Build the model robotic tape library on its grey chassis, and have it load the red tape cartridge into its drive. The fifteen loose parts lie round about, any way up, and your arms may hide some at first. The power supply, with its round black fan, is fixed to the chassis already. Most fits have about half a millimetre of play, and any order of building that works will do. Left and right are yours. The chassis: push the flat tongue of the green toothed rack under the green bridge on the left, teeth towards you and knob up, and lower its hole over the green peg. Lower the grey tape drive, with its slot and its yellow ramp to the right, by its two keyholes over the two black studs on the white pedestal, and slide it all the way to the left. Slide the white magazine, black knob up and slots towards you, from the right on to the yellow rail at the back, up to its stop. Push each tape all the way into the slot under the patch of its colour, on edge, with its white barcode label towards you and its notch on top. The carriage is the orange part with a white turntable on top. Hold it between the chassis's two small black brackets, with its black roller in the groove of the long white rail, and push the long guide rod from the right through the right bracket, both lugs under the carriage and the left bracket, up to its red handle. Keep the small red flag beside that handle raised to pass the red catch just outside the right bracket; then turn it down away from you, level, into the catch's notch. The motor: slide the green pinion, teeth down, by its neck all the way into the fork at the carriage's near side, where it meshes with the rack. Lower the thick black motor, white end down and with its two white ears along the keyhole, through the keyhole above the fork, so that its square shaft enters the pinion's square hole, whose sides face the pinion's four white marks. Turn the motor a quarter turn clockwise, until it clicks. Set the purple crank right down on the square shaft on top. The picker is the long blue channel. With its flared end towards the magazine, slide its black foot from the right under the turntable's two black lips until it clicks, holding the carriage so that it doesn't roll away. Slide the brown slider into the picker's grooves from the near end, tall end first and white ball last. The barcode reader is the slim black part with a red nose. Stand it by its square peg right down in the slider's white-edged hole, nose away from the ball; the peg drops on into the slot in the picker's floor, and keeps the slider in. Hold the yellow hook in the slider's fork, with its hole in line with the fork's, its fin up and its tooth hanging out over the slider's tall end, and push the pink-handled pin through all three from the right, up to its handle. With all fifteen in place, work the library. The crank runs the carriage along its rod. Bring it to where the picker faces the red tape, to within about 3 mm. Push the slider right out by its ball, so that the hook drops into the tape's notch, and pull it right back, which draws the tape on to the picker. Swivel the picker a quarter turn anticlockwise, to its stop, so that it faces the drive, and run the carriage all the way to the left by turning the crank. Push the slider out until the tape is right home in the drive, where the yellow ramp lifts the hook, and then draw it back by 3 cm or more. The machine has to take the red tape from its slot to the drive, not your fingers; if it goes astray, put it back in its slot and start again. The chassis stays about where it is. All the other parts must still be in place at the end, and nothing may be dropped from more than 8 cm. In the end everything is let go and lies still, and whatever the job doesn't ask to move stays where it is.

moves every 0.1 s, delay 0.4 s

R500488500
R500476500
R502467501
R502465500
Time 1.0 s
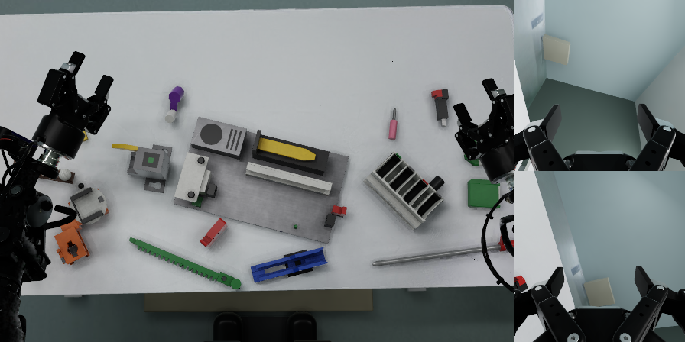C578 R601768347466510594525405520089e621724235 L437754351539495592469405508089e411729237

R501471500
R501478500
R501489500
R501496500
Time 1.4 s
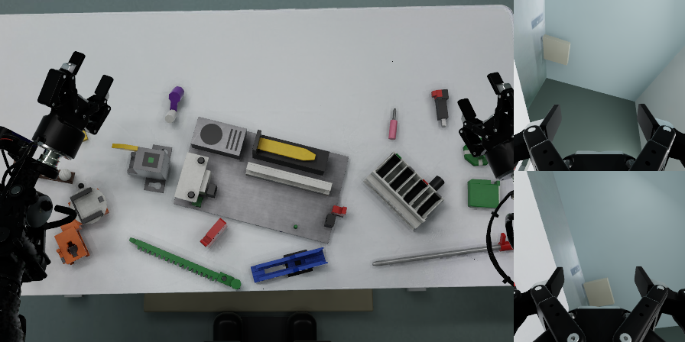C578 R601758347466511593526405520089e625719233 L437754351539495592469405508089e411729237

hold
hold
R497498500500499500500e500499501
R487494499501496498500e500497502
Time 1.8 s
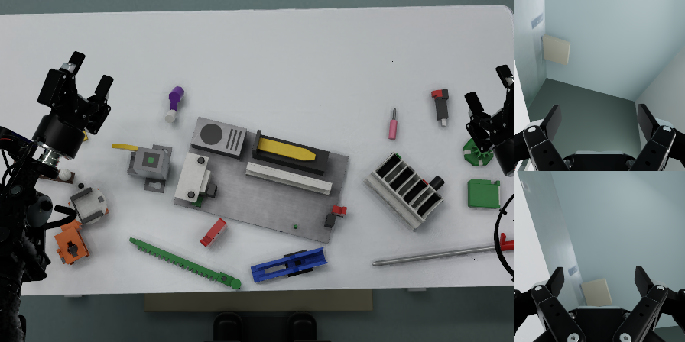C578 R601753347466510594525405520089e627714232 L437754351539495592469405508089e411729237

R473488497503491495500e500495503
R461483494505487493500e500493505
R452480490506483492500e500490507
R443477485507480489500e499487508
R439476479508477487500e500485507
R436478471509475485500e499483507
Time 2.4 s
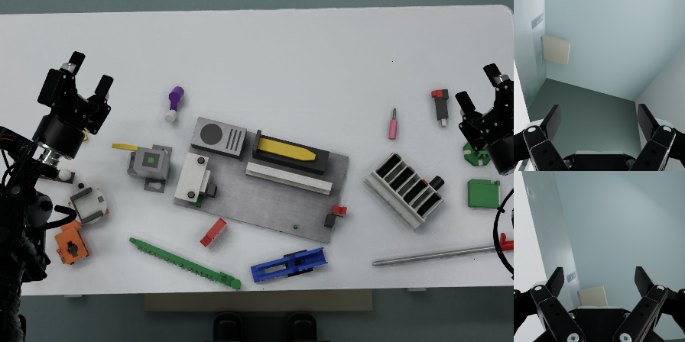C578 R591749346456510589517403519089e627712233 L437754351539495592469405508089e411729237

R438482463511474483500e500481507
R441485456512473482500e500480506
R447489451512473480500e500479505
R455495447513472478500e499478504
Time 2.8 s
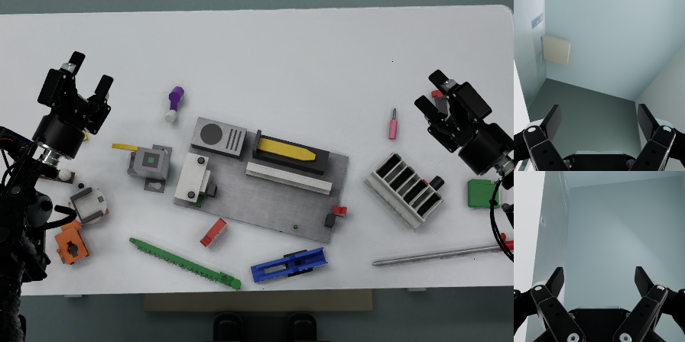C578 R566741338431512572492401510089e627707236 L437754351539495592469405508089e411729237

R465501445514472477500e499478503
R475506447515474477500e499478501
R484510449516475477500e499478499
R494513454516476476500e499479498
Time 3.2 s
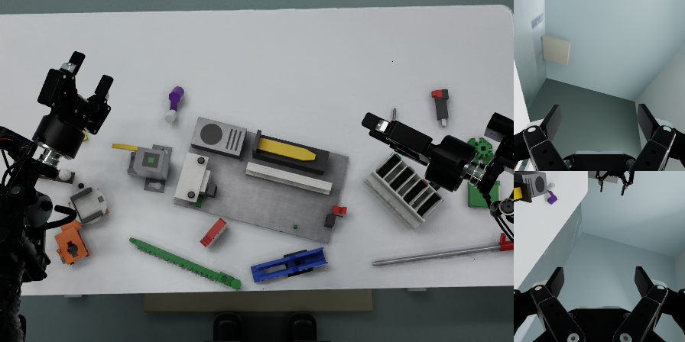C578 R542737318414527542463408484089e626699238 L437754351539495592469405508089e411729237

R503514461516478476500e499480497
R509514467517479477500e500481495
R514513474517481479500e500483494
R517511480516483480500e500484494
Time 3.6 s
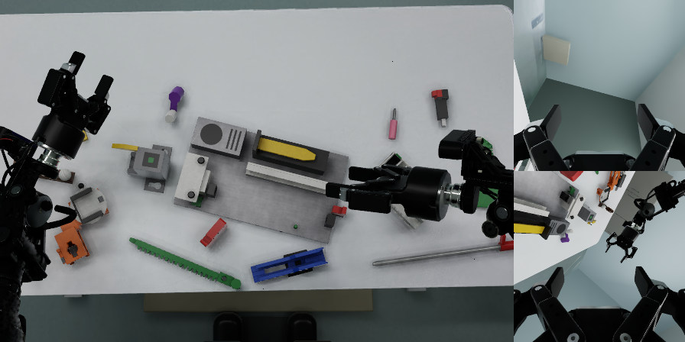C578 R533743296417552518447432449089e626690238 L437754351539495592469405508089e411729237

R518509485515485481500e500486493
R518507491515487484500e500488493
R517505495514489486500e500489493
R515502497511491488500e500491494
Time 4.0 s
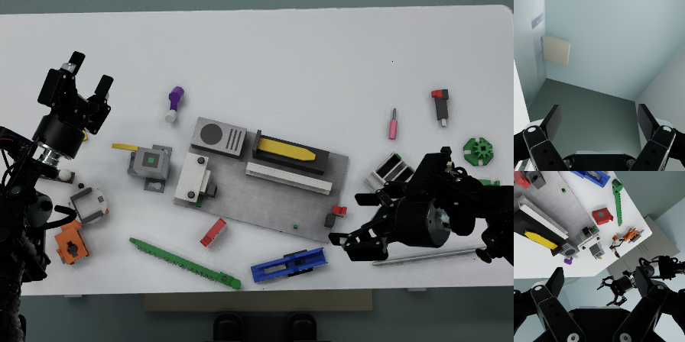C578 R538749284434574511448466422089e626683236 L437754351539495592469405508089e411729237

R512500499509493491500e500493496
R508500500507495493500e500495497
R504500500504497496500e500498498
Re500499499
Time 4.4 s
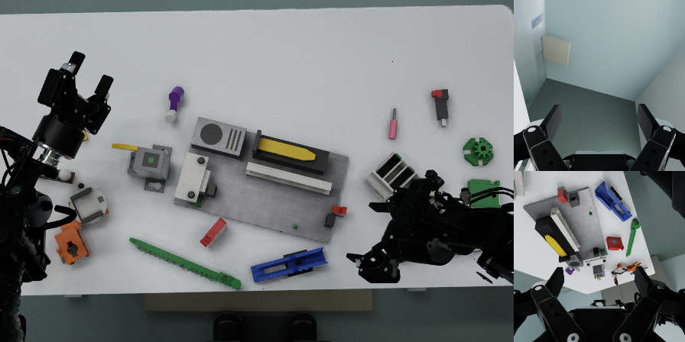C578 R544752281450585517457493410089e626679234 L437754351539495592469405508089e411729237

hold
hold
hold
hold
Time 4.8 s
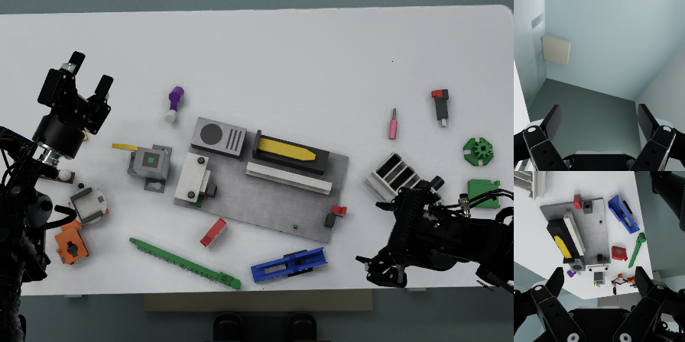C578 R547752281454587520461501408089e626678233 L437754351539495592469405508089e411729237

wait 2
R500501499e501502500
R499504499500499500500e501507502
R499508498499498499500e502513504
R498512496e503519505
R498514497e504524504
R499515497e504526502
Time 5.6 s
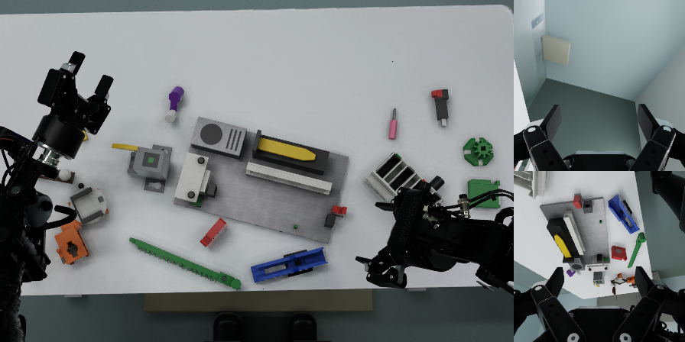C578 R546753281454586521463502407089e626679234 L437754351539495592469405508089e411729237

R501515498e504526500
R502513499499502501500e504524498
R503510499499503501500e504519496
R503507499e502512497
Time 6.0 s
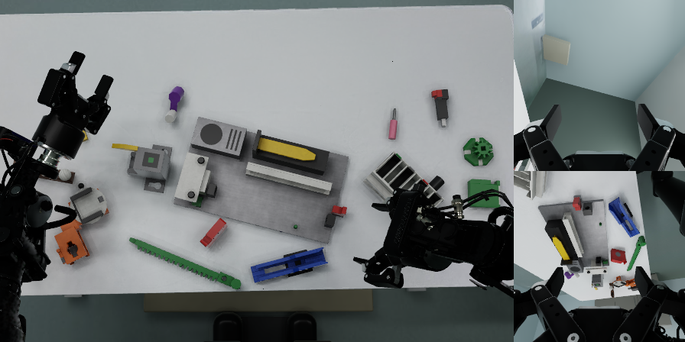C578 R546757280455587520464502407089e628687235 L437754351539495592469405508089e411729237

R501504499e501505499
R500502499
hold
hold
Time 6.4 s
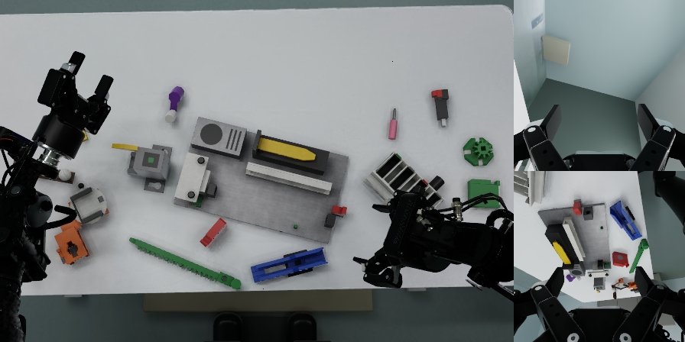C578 R547760281454587521462502408089e629694234 L437754351539495592469405508089e411729237

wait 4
R499500500e500500501
R497501499499499501500e499499502
R494503496497498502500e498498504
R492504496497498503500e497496505
R490504494496497503500e496494507
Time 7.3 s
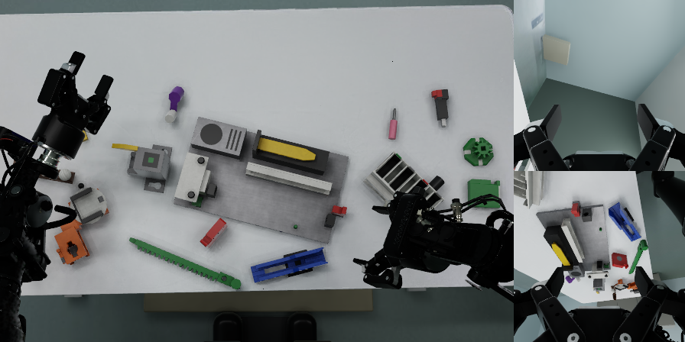C578 R547761281455587521462502408089e629695234 L437754351539495592469405508089e411729237

R490505494496497503500e495493508
R489505494496497504500e494492509
R491506493495496504500e493490510
R493507495495497503500e492488511
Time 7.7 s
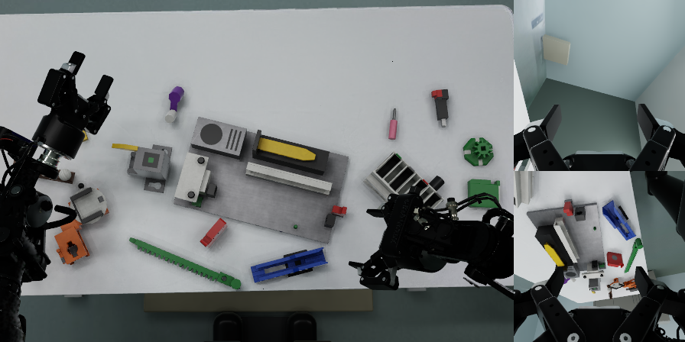C578 R544763278451586514465495407089e628693236 L437754351539495592469405508089e411729237

R496507497495498502500e491486511
R498506498496497502500e490484510
R502506502497498502500e490483509
R506505505e489482508
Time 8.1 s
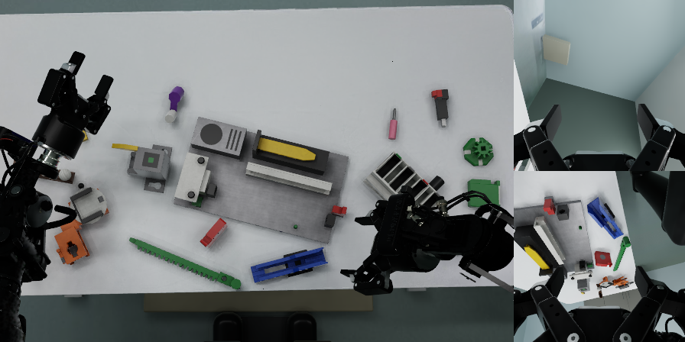C578 R540766275446584506469486406089e625689240 L437754351539495592469405508089e411729237

R511505508499500500500e488480507
R515503510e488479506
R519501515501501498500e488478504
R522499517503502497500e488478503
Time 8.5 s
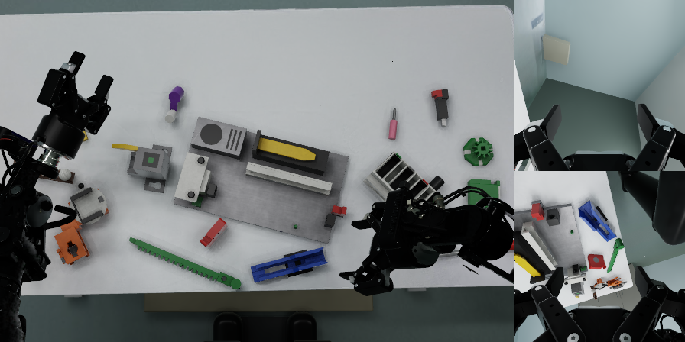C578 R541770275443582500472480406089e621683243 L437754351539495592469405508089e411729237

R525496520504502498500e488478501
R528494521505502497500e488478499
R530491523506503496500e488479498
R529488522506503497500e489480496
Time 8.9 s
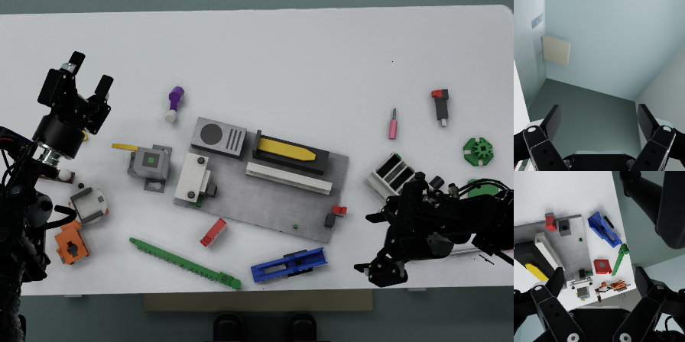C578 R549771279445583500470480407089e616675245 L437754351539495592469405508089e411729237

R529486521507502497500e490482496
R529486519507502496500e491483495
R526485518506502497500e492485495
R522485516506501497500e493488495
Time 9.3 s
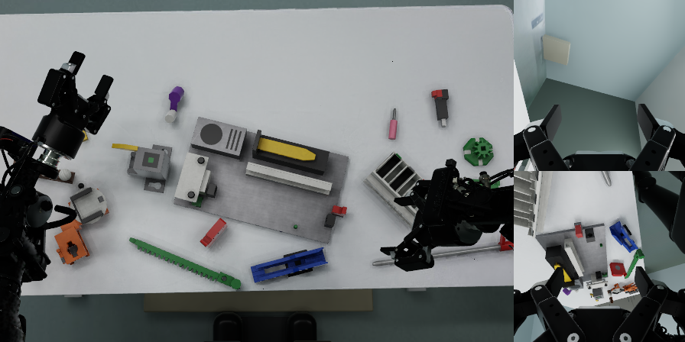C578 R562769287448585508465488407089e612667245 L437754351539495592469405508089e411729237

R518487513505501497500e494490496
R512490509504501499500e496492497
R507494505e498496498
R503497502e499498499
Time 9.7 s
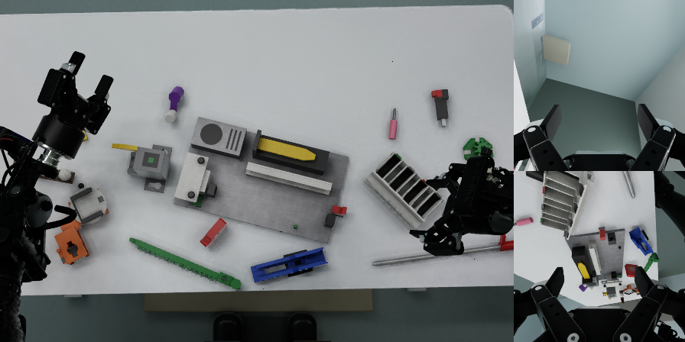C578 R573763294453587517462497407089e609661243 L437754351539495592469405508089e411729237

R500498501
hold
hold
hold
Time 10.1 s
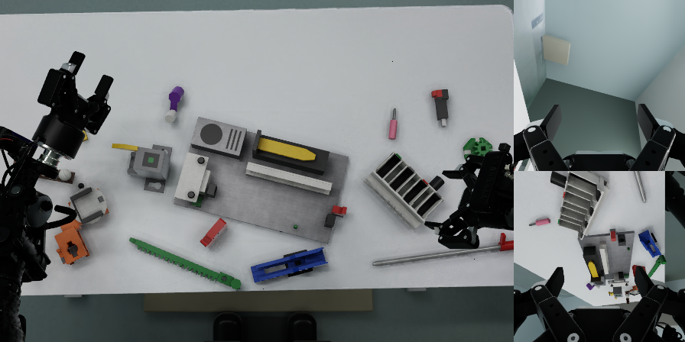C578 R577761296454587520462501408089e607659242 L437754351539495592469405508089e411729237

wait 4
R497500502e498500501
R487503507501501501500e496502505
R474507513502502502500e493505511
R461511514502503504500e490509517
R449516514501504505500e487513521
R440521509499505506500e485518524
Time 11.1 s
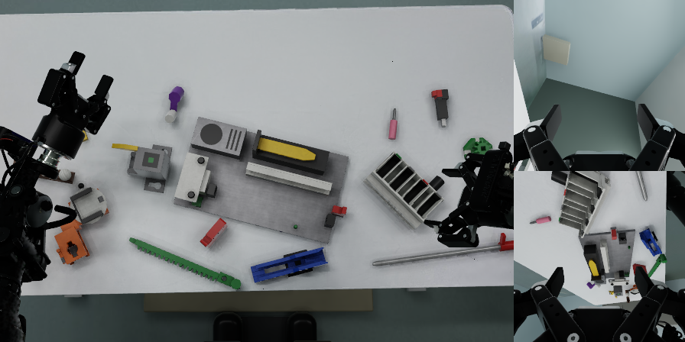C578 R574760298453586522461502408089e606659244 L437754351539495592469405508089e411729237

R433524501497507507500e483522526
R429528491494508508500e482527526
R427530480491507508500e481532526
R429530469488508507500e480535524
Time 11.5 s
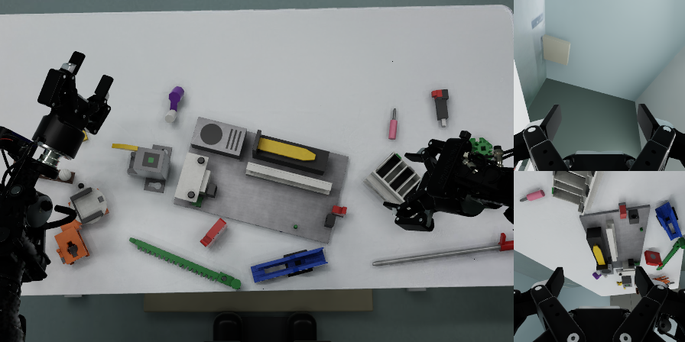C578 R554765306449581528454502411089e602664251 L437754351539495592469405508089e411729237

R432529459486508506500e481538520
R437526451484507505500e482539517
R443521446483506504500e483539513
R451515445483505503500e484536509
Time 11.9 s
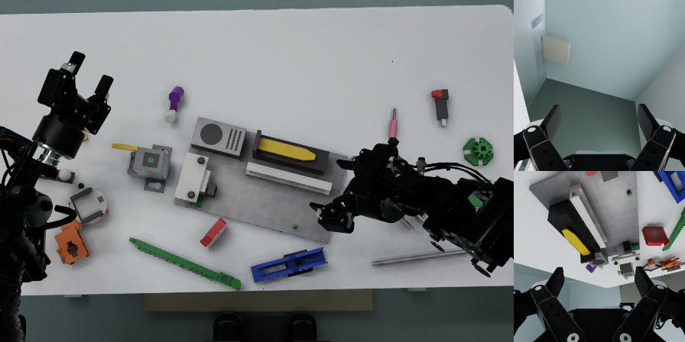C578 R525775302443577528443488419089e595676261 L437754351539495592469405508089e411729237

R460510447484503503500e487532506
R469505454486502502500e489527503
R479503465489501501500e492521502
R487501478494500500500e495513501
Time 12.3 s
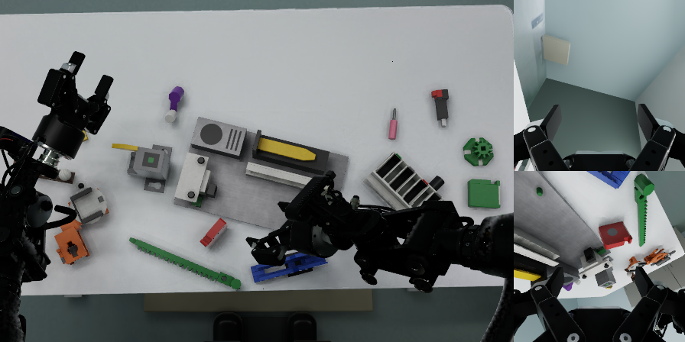C578 R501783283441579517436467431089e588690267 L437754351539495592469405508089e411729237

R495501491e498506500
R499500497
hold
hold
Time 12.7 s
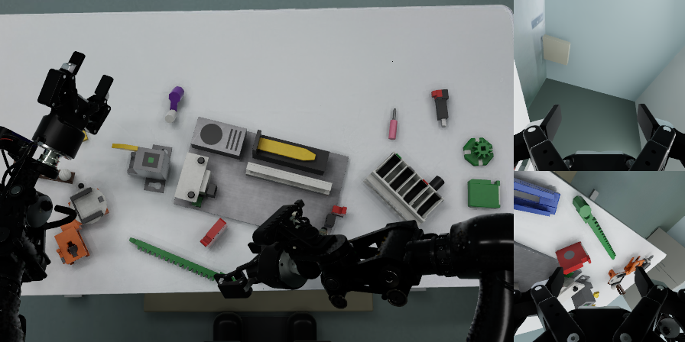C578 R491785269440579507435456438089e584698268 L437754351539495592469405508089e411729237

hold
R498499505496504503500e505506499
R494495520487514509500e516515496
R495490543479525516500e526525491
R503487561477531520500e532529486
R515489565480530520500e530526484
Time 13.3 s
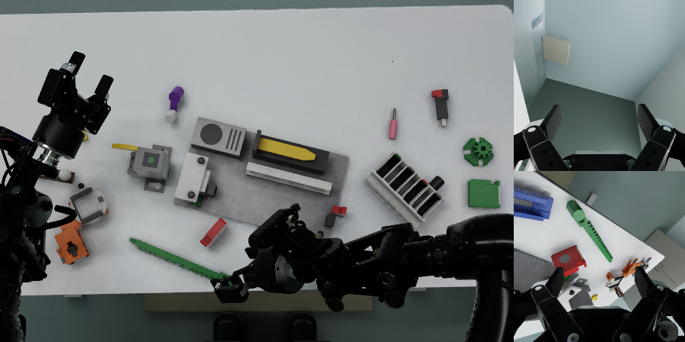C578 R490784269438579505435453440089e586702267 L437754351539495592469405508089e411729237

R518495548488521514500e521517488
R512501522495509505500e509508494
R503501504
hold
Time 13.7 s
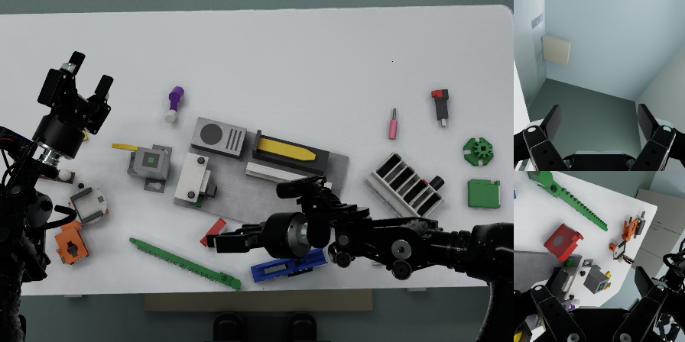C578 R491778289421560510439423484089e594709264 L437754351539495592469405508089e411729237

hold
hold
R505498512498505503500e504503497
R520493539492517511500e514511490
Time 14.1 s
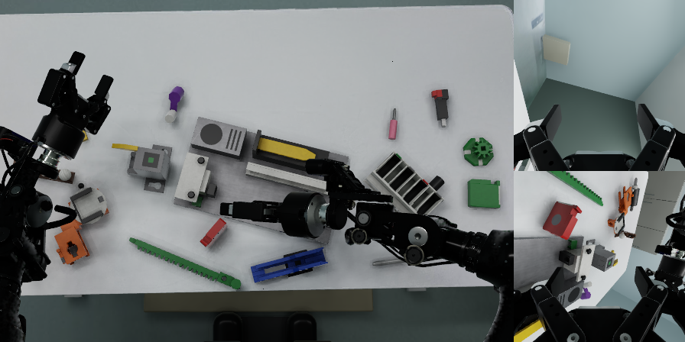C578 R494779294419557514441419492089e598713261 L437754351539495592469405508089e411729237

R546490569488530519500e524518481
R575493586488537522500e529520474
R589497578491535520500e527518474
R571501551495525512500e518511481
R533504519498511504500e508504491
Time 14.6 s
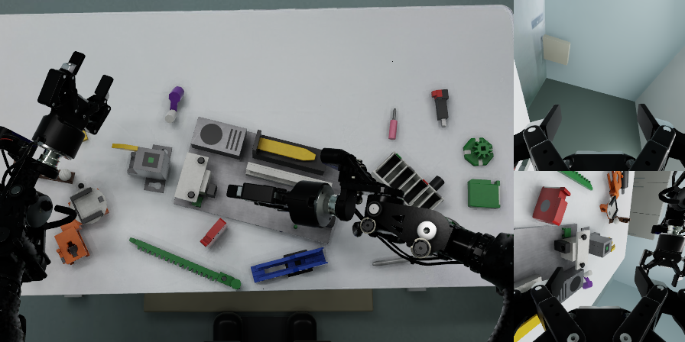C578 R502775309415545528457411513089e602716258 L437754351539495592469405508089e411729237

R506501502
hold
hold
hold
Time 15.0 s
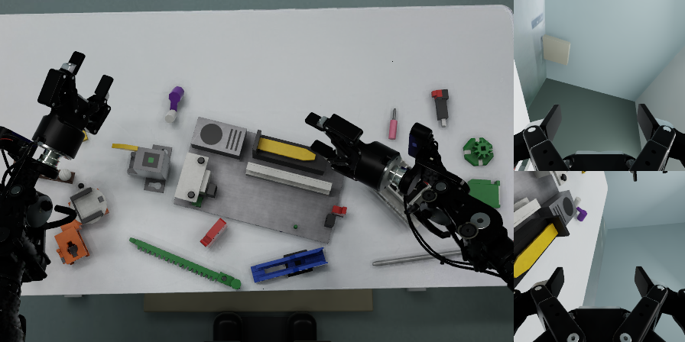C578 R529774331422532554483406531089e610721250 L437754351539495592469405508089e411729237

R517499510500505503500e503502496
R562496532500519509500e512506486
R621495550501534514500e521509474
R662494546503542515500e524508468
R605500522502526507500e515504480
R592498507503521504500e512502483
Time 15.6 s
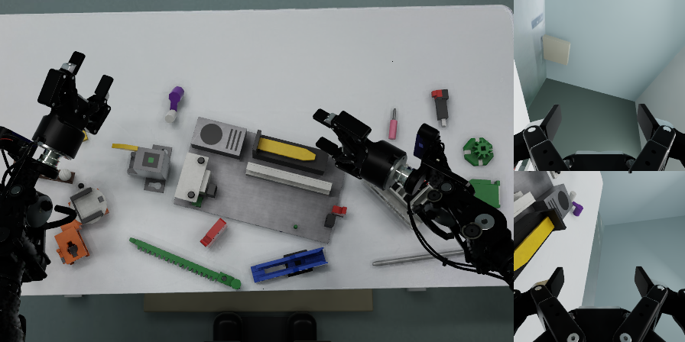C578 R539772336426526562494405532089e612722247 L437754351539495592469405508089e411729237

R581491503505519506500e509502485
R555499500502512501500e507500490
R508501498
hold
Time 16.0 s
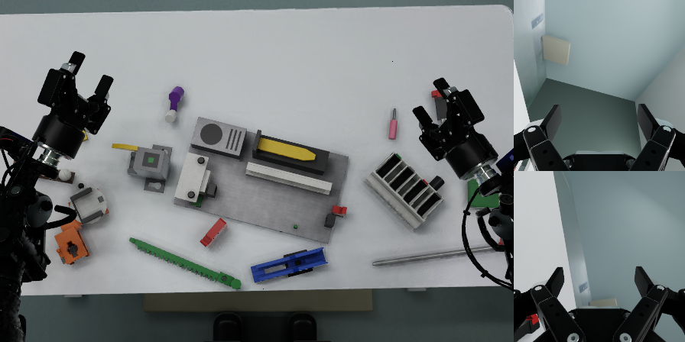C578 R587769348456512589523406524089e619724239 L437754351539495592469405508089e411729237

hold
hold
hold
R494502495501497496460
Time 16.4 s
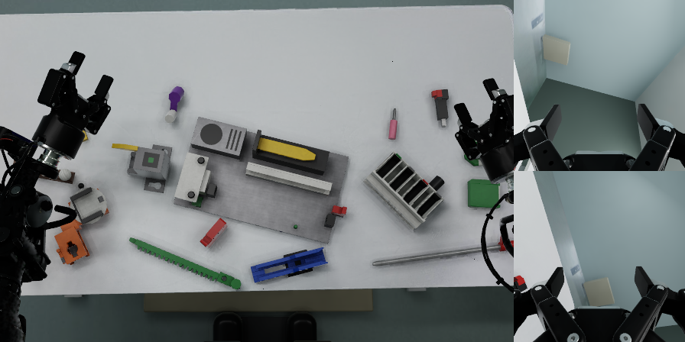C578 R601768347466510594526405519089e620725236 L437754351539495592469405508089e411729237

R488503489502494493460
R480505481504490490463
R474506475506487486483
R470508472507486484493e506502488
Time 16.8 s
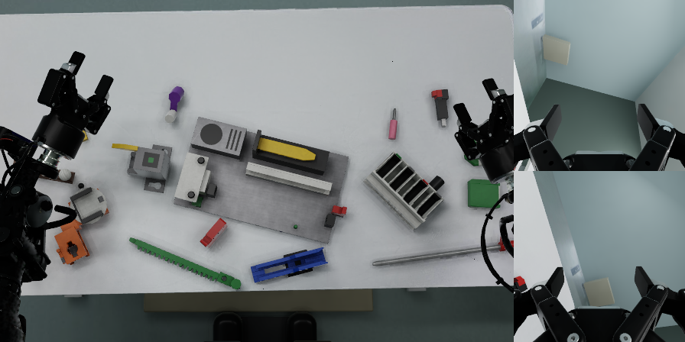C578 R600768347465510593523405519077e621724236 L437754351539495592469405508089e411729237

R469507471507486484500e506503487
R470508470506486485500
R469508469507485485500
R469507470507485484500
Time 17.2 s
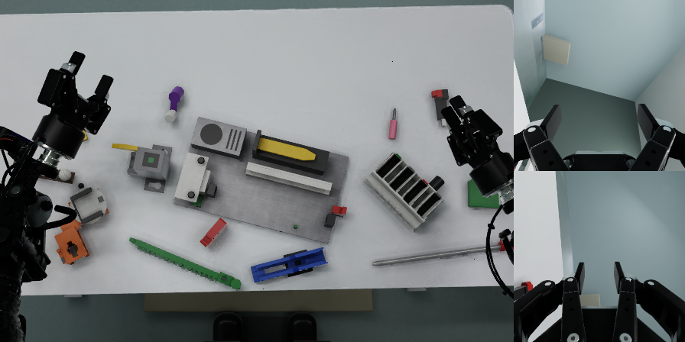C578 R589770338450512586500401513040e622723234 L437754351539495592469405508089e411729237

R468507470507485484500
R468506471507485484500e506497491
R468506471507485484500e505498491
R469507470507486484500
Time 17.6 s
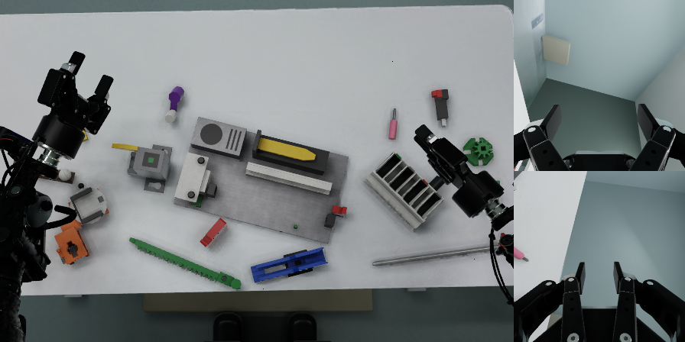C578 R575774325436518575475403501040e625722230 L437754351539495592469405508089e411729237

R468507470506485484500
R468505471507485484500
R468504472508485484500
R467505471507485484500
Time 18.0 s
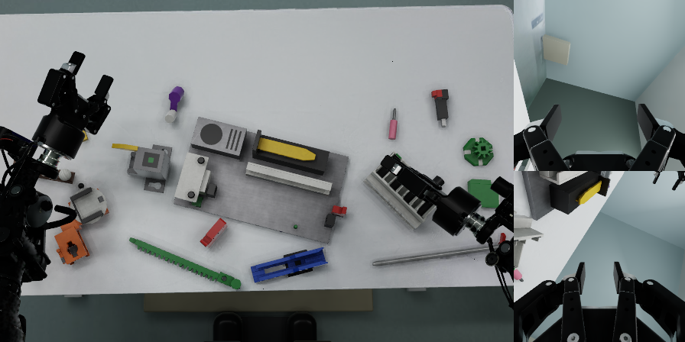C578 R561777313427528562453413483040e627720228 L437754351539495592469405508089e411729237

R467505471507485484500
R467504471507484485500
R467504471507484484500
R465504471508484484500
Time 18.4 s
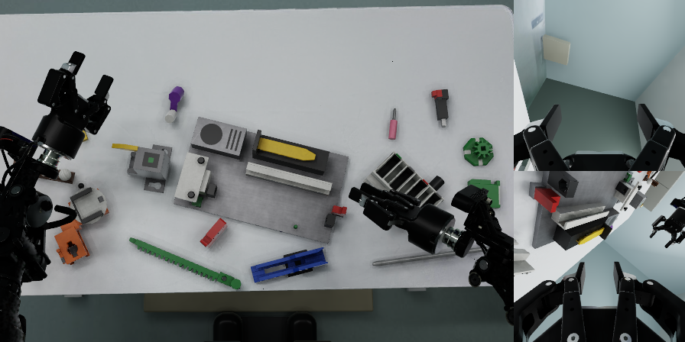C578 R547780301423542548439430464040e627717229 L437754351539495592469405508089e411729237

R464504470507484485500
R464505469507484485500
R463504469507483485500
R462503469507483485500
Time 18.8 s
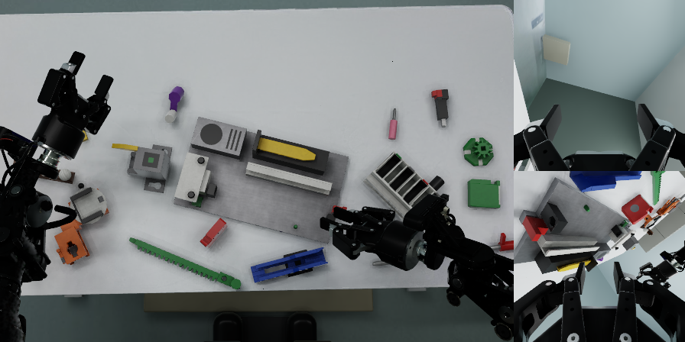C578 R533783289427557537434451443040e626715234 L437754351539495592469405508089e411729237

R463503470508483485500
R463503469507484486500
R463503470506484486500
R466503472505485488500
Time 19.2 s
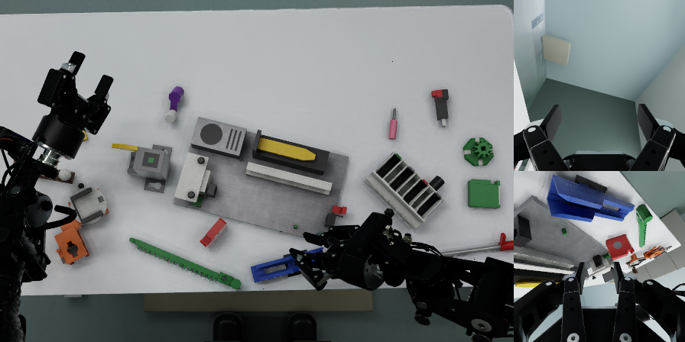C578 R520787277436572527439474426040e618719243 L437754351539495592469405508089e411729237

R469502475505487490500
R476506481504490491500
R478508486504492493500
R485509499504496496500e444443533
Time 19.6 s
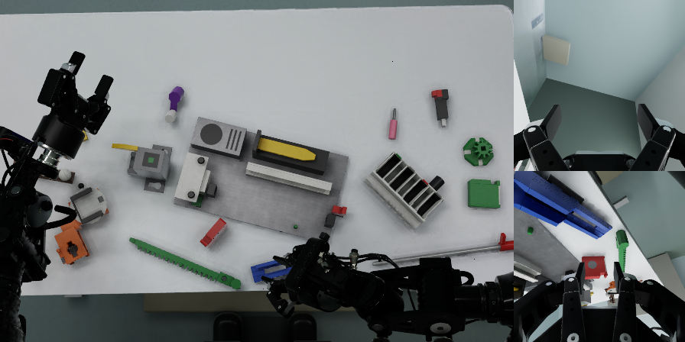C578 R506790265448583522452493413040e602721255 L437754351539495592469405508089e411729237

R491509512506497497500e467474513
R495506506
R498502500
hold
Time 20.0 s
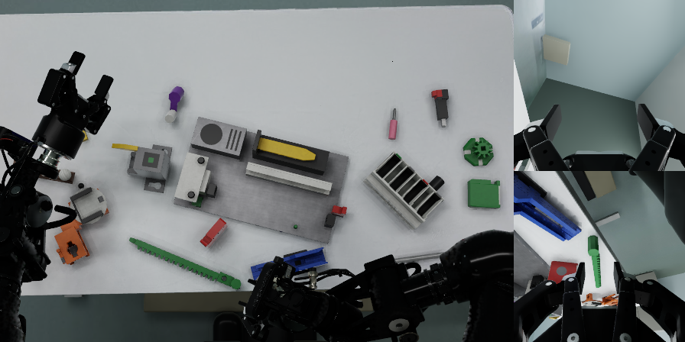C578 R498793258454587519461499408040e585715265 L437754351539495592469405508089e411729237

hold
R494511502
R490519504
R491517502
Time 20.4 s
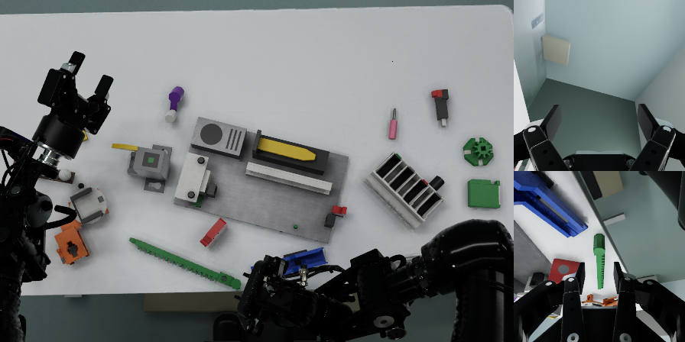C578 R497795260454587520461501408040e578711267 L437754351539495592469405508089e411729237

R492514501
R493513501
R494512501
R495509500
R496507500
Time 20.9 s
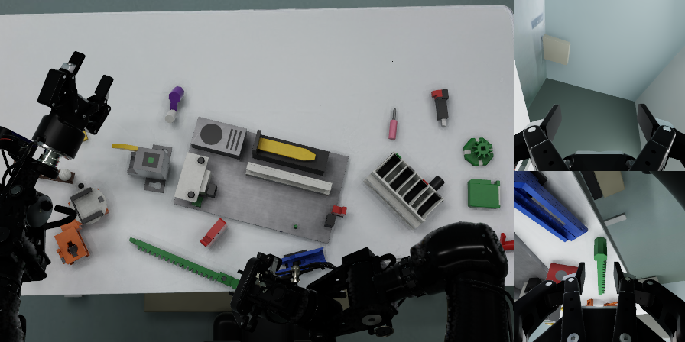C578 R493801262454587520461501408040e575714267 L437754351539495592469405508089e411729237

R496507500
R496507501
R496507501
R497506500
